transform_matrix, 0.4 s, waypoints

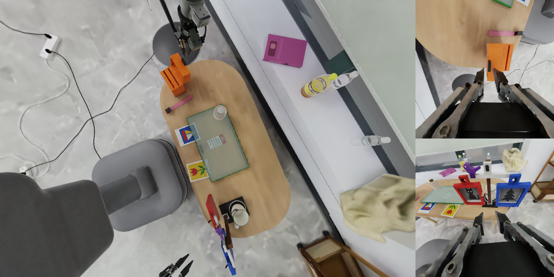R 167 -343 213, 81 15 -57, 19 -98 0, 29. L 475 480 211, -23 -6 -97, -96 -16 24, 21. Camera 411 54 841, 2 6 -100, 93 -37 0
right matrix: 0.558 0.190 0.808 0.167 0.112 -0.982 0.153 -0.343 0.822 0.005 -0.569 0.213; gripper: 0.029
left matrix: 0.172 -0.957 -0.232 0.475 -0.985 -0.162 -0.059 0.480 0.019 0.239 -0.971 0.211; gripper: 0.021

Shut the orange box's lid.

right gripper: 0.030
left matrix: 0.164 -0.957 -0.238 0.460 -0.986 -0.158 -0.044 0.482 0.005 0.242 -0.970 0.170; gripper: 0.020
